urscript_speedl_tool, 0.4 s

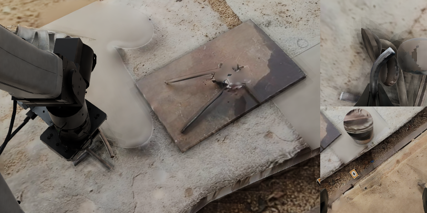R 316 306 224, 9 90 43, 98 -1 -19, 98. L -239 681 303, -19 98 6, 58 6 81, 6. Camera 701, -11 87 48, 99 13 0

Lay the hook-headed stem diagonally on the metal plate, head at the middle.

speedl(in_tool([0.000, 0.000, 0.000, 0.00, 0.00, 0.00]), a=5) # right
rq_move(0) # right
speedl(in_tool([0.011, -0.005, -0.078, -0.02, 0.03, 0.03]), a=5) # left
rq_move(255) # left
